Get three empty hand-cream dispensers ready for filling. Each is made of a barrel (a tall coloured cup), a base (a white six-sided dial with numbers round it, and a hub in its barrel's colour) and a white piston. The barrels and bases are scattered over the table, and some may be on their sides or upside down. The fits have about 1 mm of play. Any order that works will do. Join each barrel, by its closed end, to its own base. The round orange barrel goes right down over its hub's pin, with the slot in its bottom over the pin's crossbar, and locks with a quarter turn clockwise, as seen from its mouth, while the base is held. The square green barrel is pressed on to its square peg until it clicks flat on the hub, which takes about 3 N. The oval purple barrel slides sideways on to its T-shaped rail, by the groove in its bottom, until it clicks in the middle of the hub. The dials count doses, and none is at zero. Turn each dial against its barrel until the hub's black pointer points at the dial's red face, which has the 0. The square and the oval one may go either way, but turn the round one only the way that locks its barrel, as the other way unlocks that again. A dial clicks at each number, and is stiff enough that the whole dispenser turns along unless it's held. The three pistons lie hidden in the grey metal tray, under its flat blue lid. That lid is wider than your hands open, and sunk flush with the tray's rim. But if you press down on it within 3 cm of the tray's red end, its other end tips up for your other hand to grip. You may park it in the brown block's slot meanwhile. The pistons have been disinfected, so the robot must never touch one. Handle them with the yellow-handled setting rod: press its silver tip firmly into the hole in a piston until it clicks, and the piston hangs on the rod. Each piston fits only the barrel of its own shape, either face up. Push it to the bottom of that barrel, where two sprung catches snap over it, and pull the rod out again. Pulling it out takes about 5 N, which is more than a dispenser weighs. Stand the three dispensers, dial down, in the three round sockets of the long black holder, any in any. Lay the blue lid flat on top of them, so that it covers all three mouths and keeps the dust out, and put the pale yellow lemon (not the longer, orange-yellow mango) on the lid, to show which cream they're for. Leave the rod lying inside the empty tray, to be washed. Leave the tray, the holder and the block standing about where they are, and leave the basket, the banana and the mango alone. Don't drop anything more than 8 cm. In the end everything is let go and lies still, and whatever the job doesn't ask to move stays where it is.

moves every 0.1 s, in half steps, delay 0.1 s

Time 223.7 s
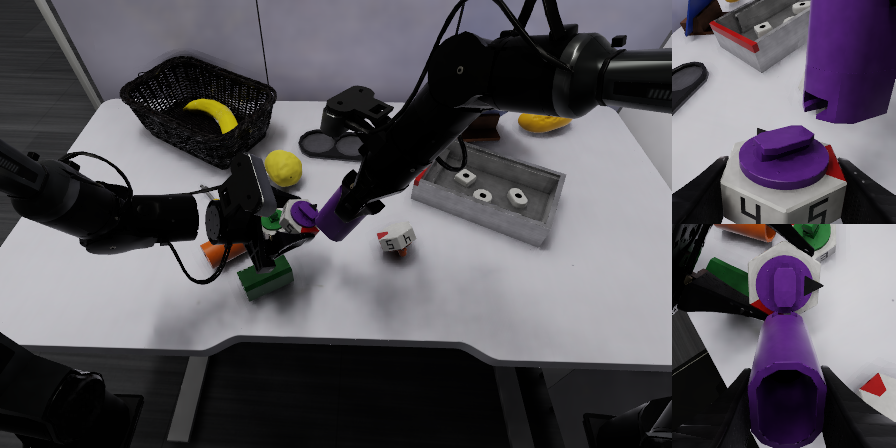C551 R502598337452587509554521581034 L487611344580545541532525409056

hold
hold
R498506500
R498512502500500502490
R494514503
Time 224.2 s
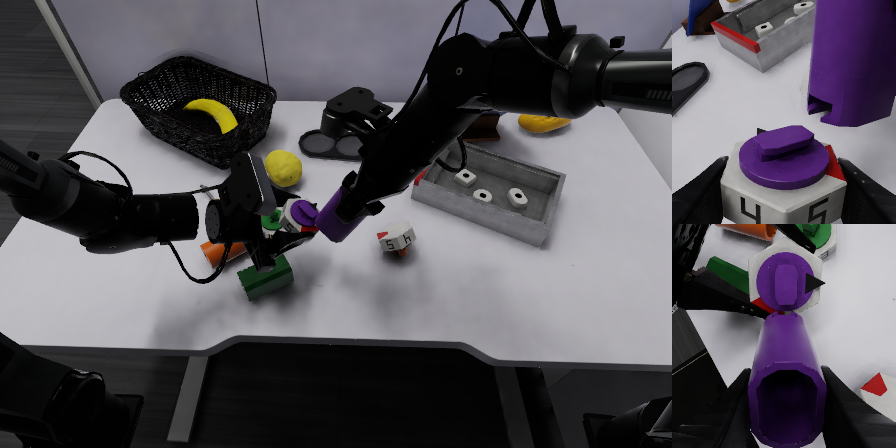C551 R502599336452587509554522581034 L487611345579545541533525409056

R490514505
R487512507
R489508507
R490506505
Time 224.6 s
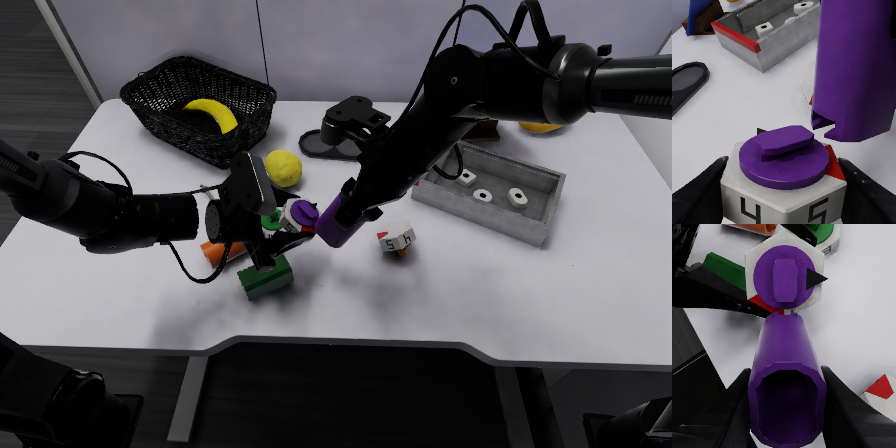C551 R501602337452587508554523581034 L487611345579545541533525409056

R490504503
R490502503
R492500503
R492498503
